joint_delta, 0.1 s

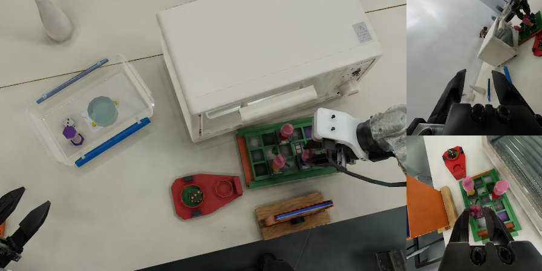R joints -56 -81 56 14 51 14 67, 267 -198 66, 8 65 -75, 94 -31 -17, 21. L joints -6 67 9 23 -35 -71 -47, 259 225 207, 61 -79 5, -33 -31 -89, 43. Camera 142 16 819, 25 -5 -97, -21 -98 0

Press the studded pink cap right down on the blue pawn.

R506497498499506498498490 L500500500500500500500501
